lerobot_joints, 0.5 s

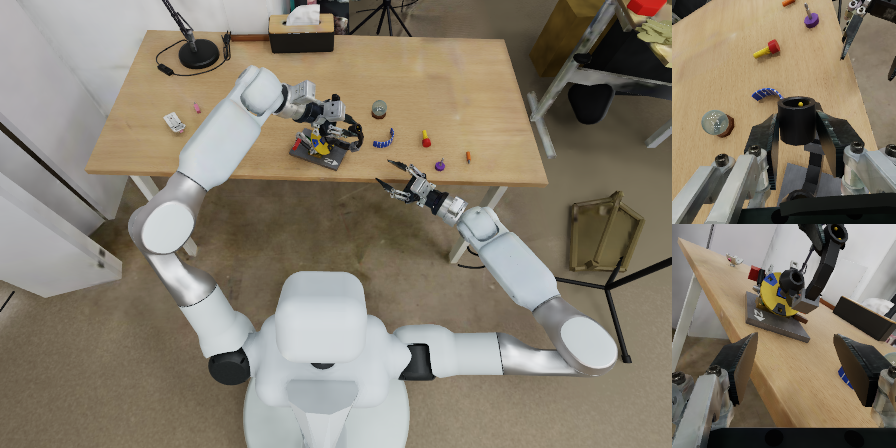R joints -55 -22 23 117 88 23 -24, 485 -163 58, 60 80 0, 73 -54 42, 59. L joints 96 71 -79 -64 -93 12 64, 557 -76 145, 22 -74 -63, -92 5 -39, 27. Camera -131 -18 877, 48 -1 -88, 0 -100 1
{"right_j1.pos": -55.3, "right_j2.pos": -21.9, "right_j3.pos": 23.4, "right_j4.pos": 117.2, "right_j5.pos": 88.2, "right_j6.pos": 23.0, "right_j7.pos": -24.5, "right_grip.pos": 60, "left_j1.pos": 96.3, "left_j2.pos": 70.9, "left_j3.pos": -79.3, "left_j4.pos": -63.5, "left_j5.pos": -93.4, "left_j6.pos": 12.0, "left_j7.pos": 64.1, "left_grip.pos": 27}

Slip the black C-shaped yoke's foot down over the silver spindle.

{"right_j1.pos": -55.2, "right_j2.pos": -21.7, "right_j3.pos": 23.4, "right_j4.pos": 117.2, "right_j5.pos": 88.4, "right_j6.pos": 23.0, "right_j7.pos": -24.6, "right_grip.pos": 60, "left_j1.pos": 97.4, "left_j2.pos": 71.2, "left_j3.pos": -80.0, "left_j4.pos": -61.9, "left_j5.pos": -92.7, "left_j6.pos": 12.0, "left_j7.pos": 66.0, "left_grip.pos": 15}
